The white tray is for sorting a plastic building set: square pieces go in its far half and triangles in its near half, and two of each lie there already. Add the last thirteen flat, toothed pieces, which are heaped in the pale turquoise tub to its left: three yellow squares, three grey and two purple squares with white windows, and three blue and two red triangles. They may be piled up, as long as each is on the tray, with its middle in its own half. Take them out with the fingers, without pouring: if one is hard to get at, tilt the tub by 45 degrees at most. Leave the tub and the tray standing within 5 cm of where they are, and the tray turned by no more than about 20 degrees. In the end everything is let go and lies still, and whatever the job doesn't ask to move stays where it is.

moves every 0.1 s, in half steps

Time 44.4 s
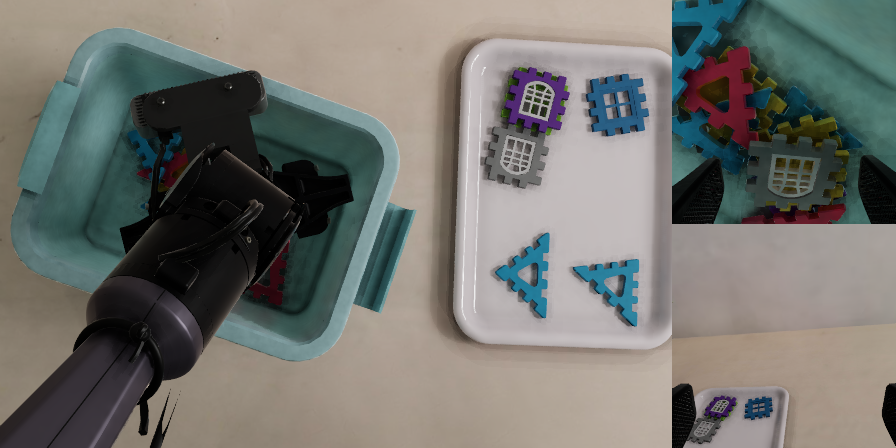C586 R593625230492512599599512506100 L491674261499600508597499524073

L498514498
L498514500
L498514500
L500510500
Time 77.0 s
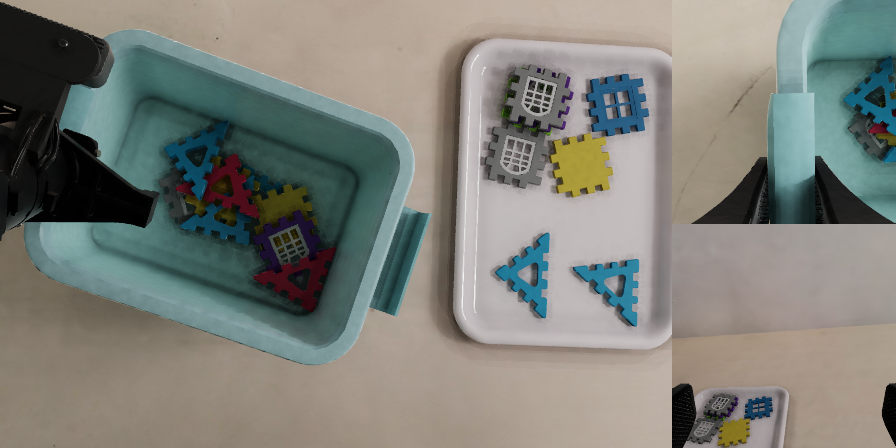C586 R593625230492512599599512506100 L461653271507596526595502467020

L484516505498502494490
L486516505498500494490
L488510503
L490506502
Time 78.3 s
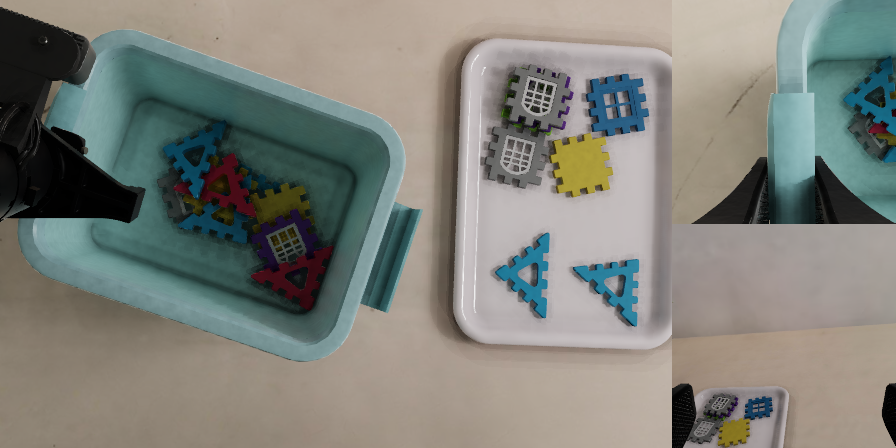C586 R593625230492512599599512506100 L459655271511596524595497468020

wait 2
L498500500500502500540
L498500500500502500540
L500500500500500500540
L506496500500500500530
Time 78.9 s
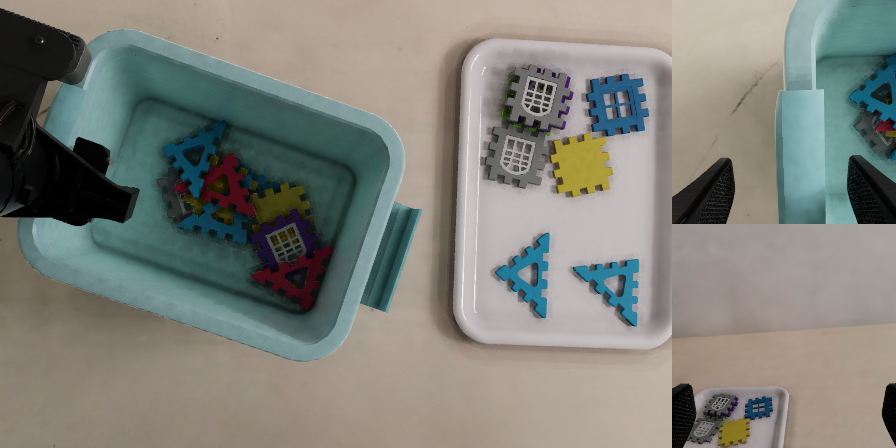C586 R593625230492512599599512506100 L458656271510597524594498467065

L506496500500500498515
L504496500500498498506
L504496500
L504498500
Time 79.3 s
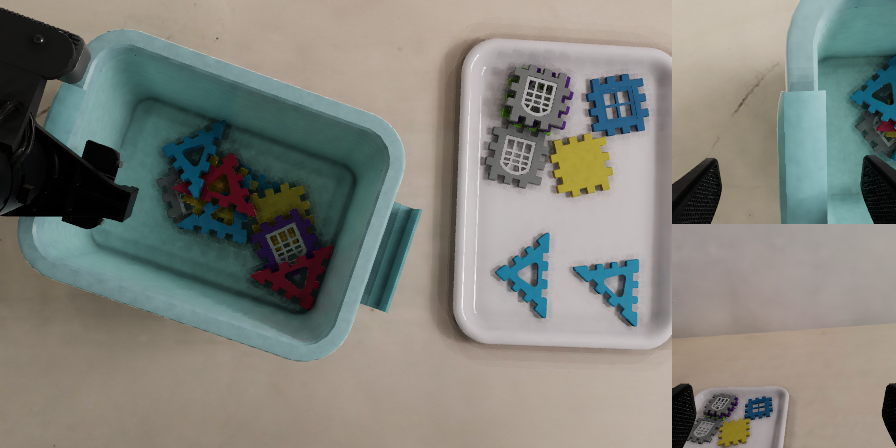C586 R593625230492512599599512506100 L458656271510597524594498467075

L504498500
L502476492
L499452486
L525428479498500504500
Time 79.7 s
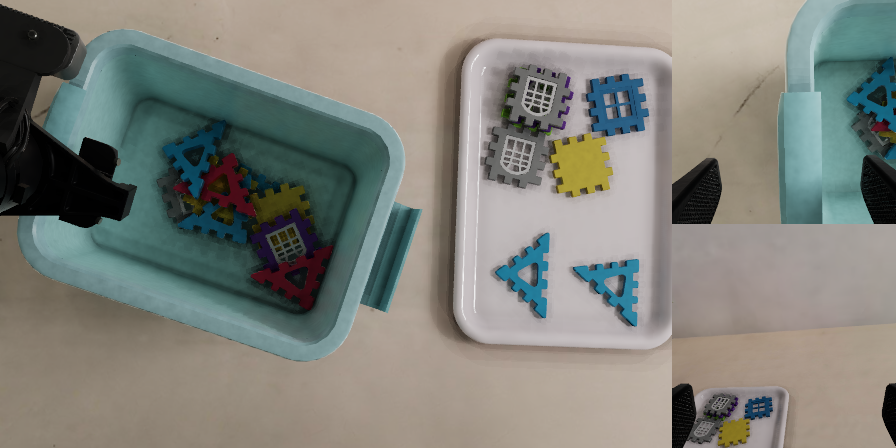C586 R593625230492512599599512506100 L459652271511596525595498468075

L553414476496500508500
L573446471494500510500
L577480469494498510500
L577506471494496508500
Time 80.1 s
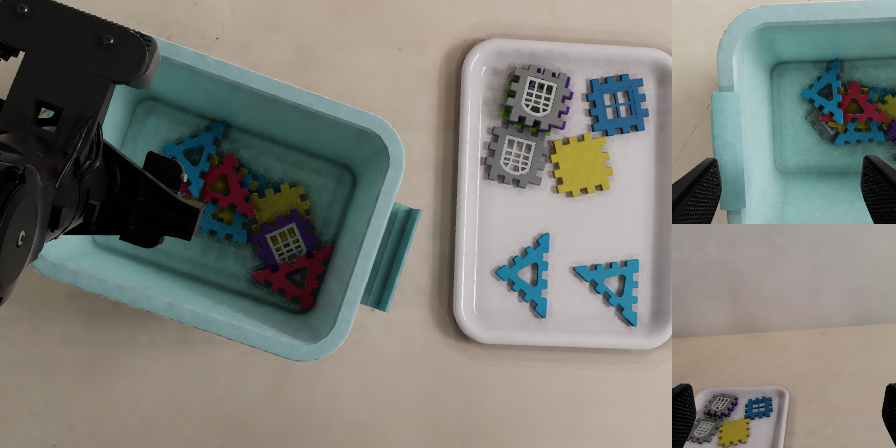C586 R593625230492512599599512506100 L471643267507597523595501468075

L569530475494496504500
L563550479492498502500
L549556484494498500500
L540564488494500498500
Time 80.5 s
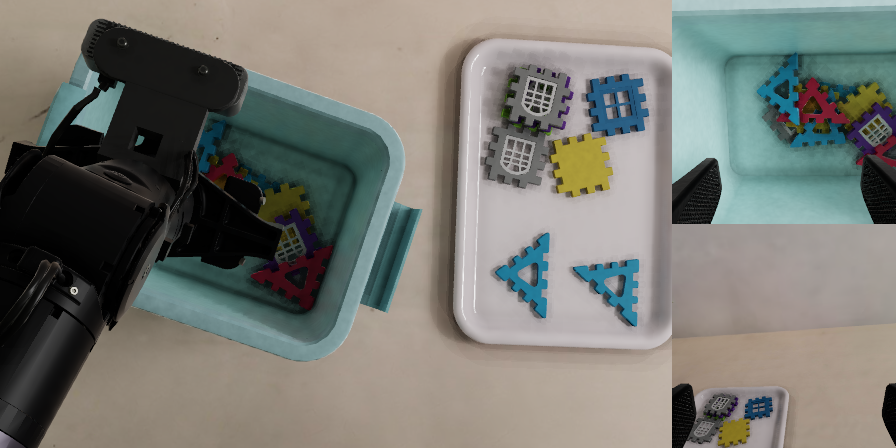C586 R593625230492512599599512506100 L481650264506598519595500469075

L534568490496500496500
L528568495
L524566495496500496500
L516544495
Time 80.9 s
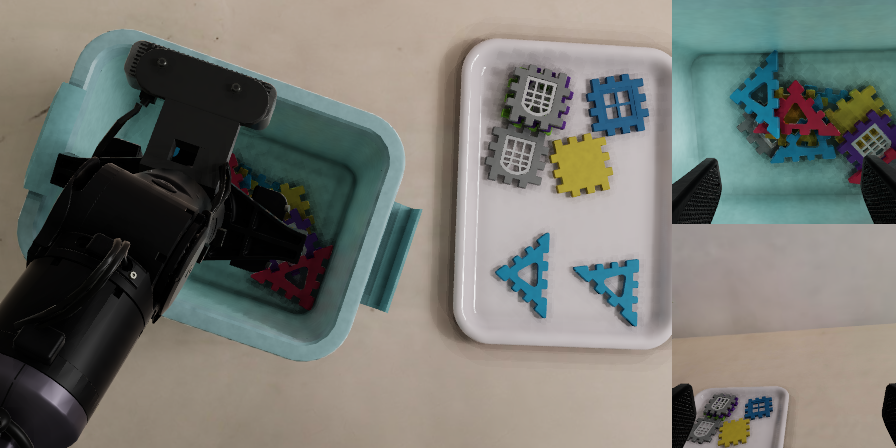C586 R593625230492512599599512506100 L484659263506598517595499469075

L512538497
L510536496498500496500
L510538496
L508530496
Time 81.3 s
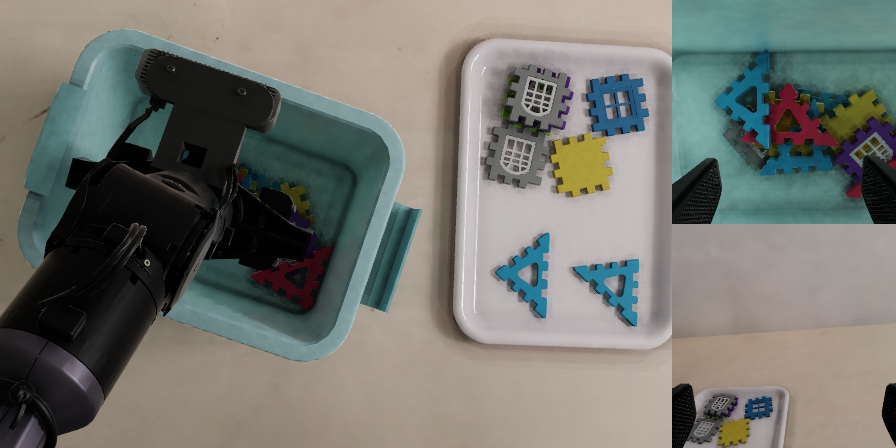C586 R593625230492512599599512506100 L485664263508598516595497470075

L504526498
L502524498
L502526496
L502526496
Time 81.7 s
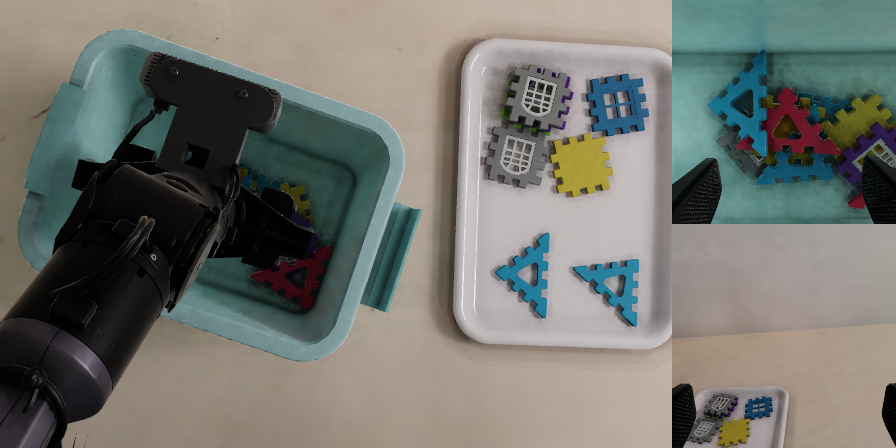C586 R593625230492512599599512506100 L486667263508598516595497470075

L500526496
L500524496
L500518496
L500512496
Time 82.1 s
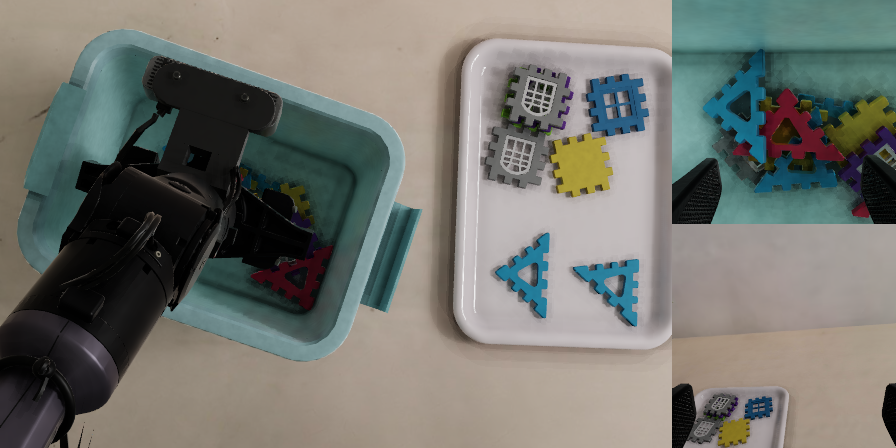C586 R593625230492512599599512506100 L486669263508598516595497470075

L500508496
L500508496
L500506496
L500504498
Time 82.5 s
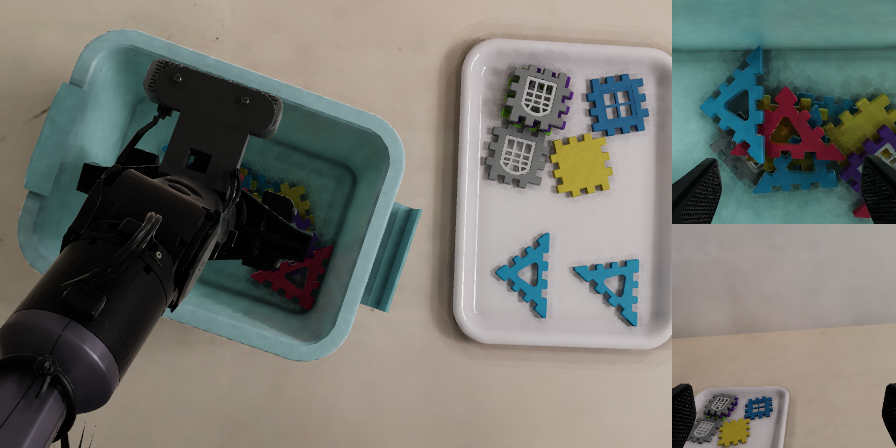C586 R593625230492512599599512506100 L486670263508598516595497469075

hold
hold
hold
L498512502498500492515
L496520504495500486515
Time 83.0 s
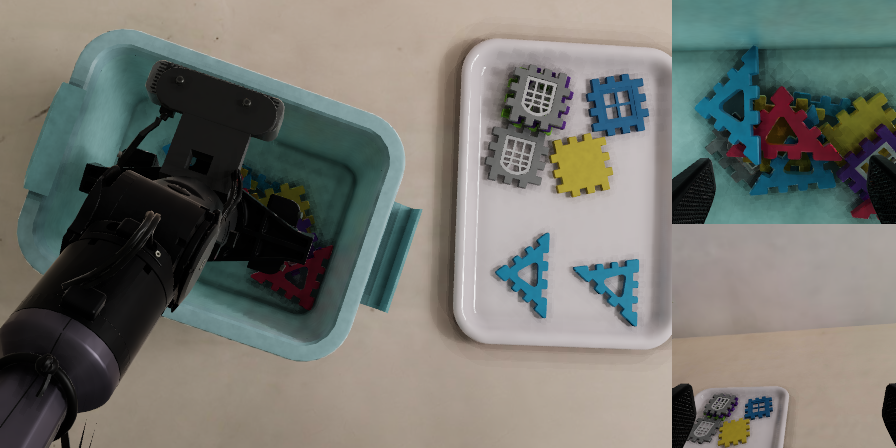C586 R593625230492512599599512506100 L486671263510598515595495469086

L496524504495500484508
L496516504495500488500
L498514504498500494500
L498514504
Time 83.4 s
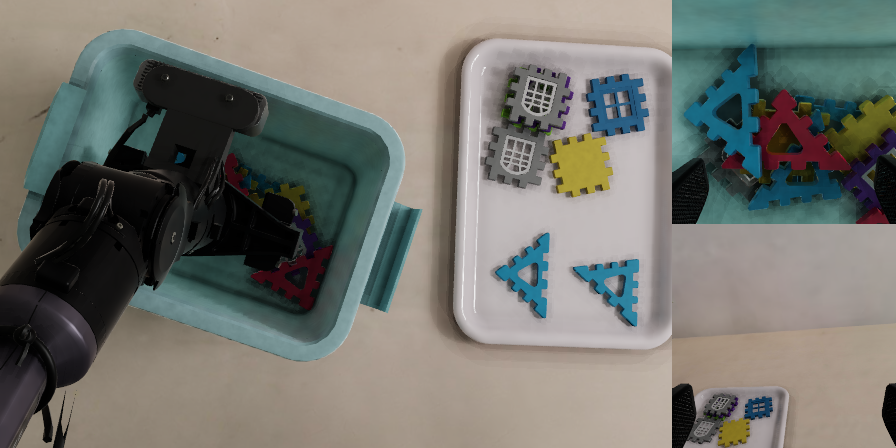C586 R593625230492512599599512506100 L486674263516598512594488469090

L496516502
L496516502
L496516502
L498510502
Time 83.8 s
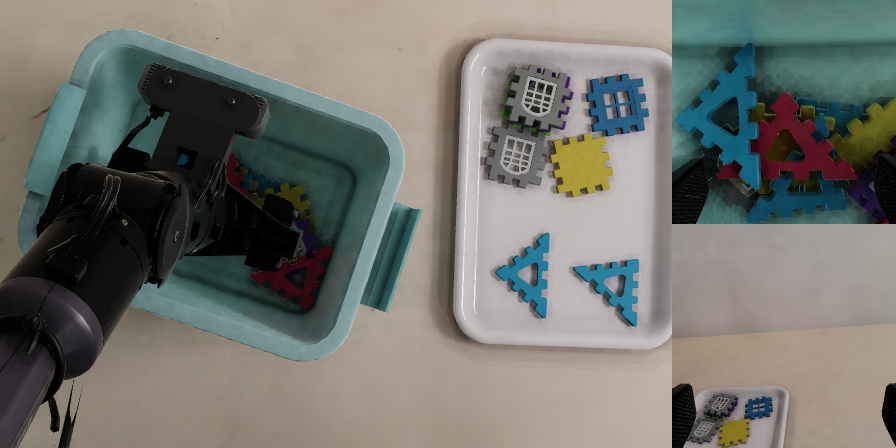C586 R593625230492512599599512506100 L486677263517598512594488469090

L498506502
hold
hold
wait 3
L498500500500500498494
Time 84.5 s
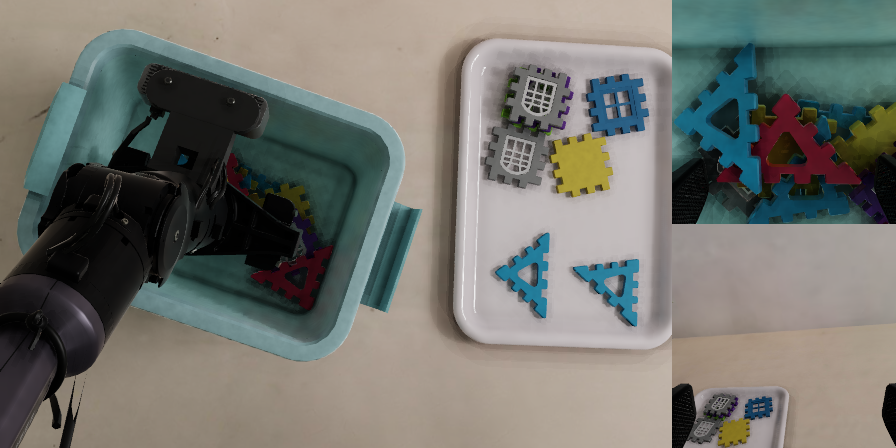C586 R593625230492512599599512506100 L486678263517598512594488469089

L498500500500500498494
L498500500500500500488
L500500500500500500488
L500500500500500500488
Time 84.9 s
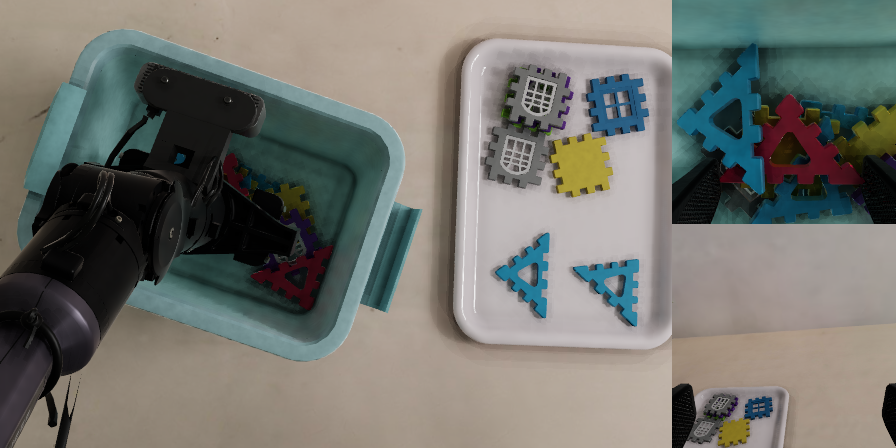C586 R593625230492512599599512506100 L485678263517598513594487469074

L498500500500500500488
L500500500500500500488
L500500500500500500488
L500500500500500500488
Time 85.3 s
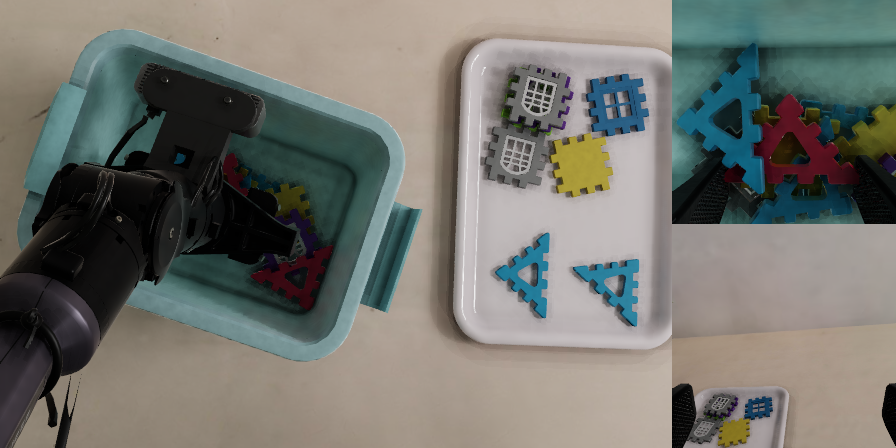C586 R593625230492512599599512506100 L485678263517598512594487469067

L500500500500500500494
L500500500500500500494
L500500500500500500494
L500500500500500500504
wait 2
L506480498
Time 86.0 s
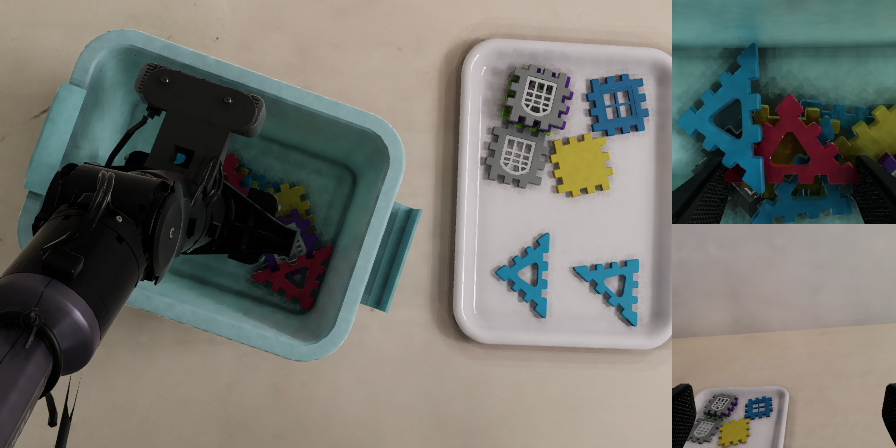C586 R593625230492512599599512506100 L485678263517598512594487469067

L510462498
L522420495500496500500
L536384492500494500500
L551366486502490502500
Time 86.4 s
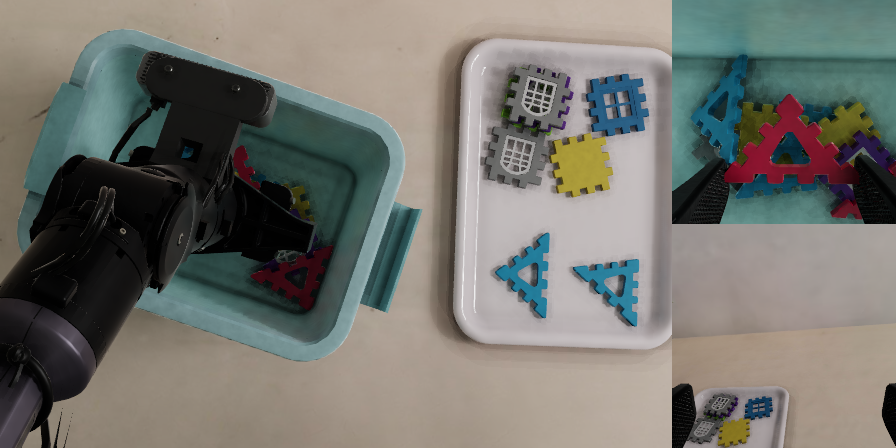C586 R593625230492512599599512506100 L489666263518597514595486473067

L559364481502488502500
L575378473502486504500
L585390468502484506500
L587418466504484508500
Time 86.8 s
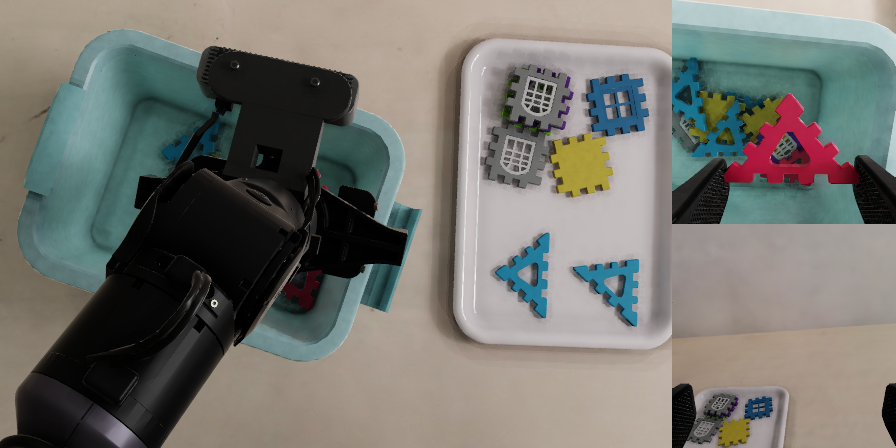C586 R593625230492512599599512506100 L503648260515597516597488479067

L581440468504484508500
L577458471504486508500
L551476480502490508500
L553490480502492508500
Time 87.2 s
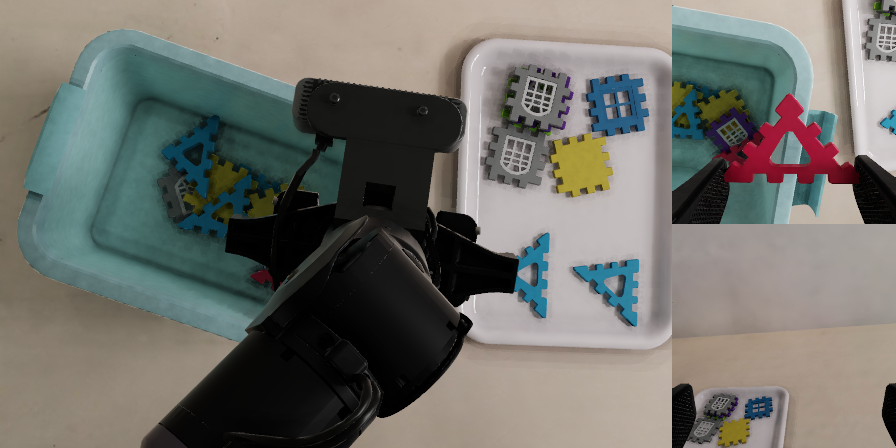C586 R593625230492512599599512506100 L515641256511597520599491486067

L561498479502490508500
L577500475504488510500
L557500479504492508500
L553510482504492508500
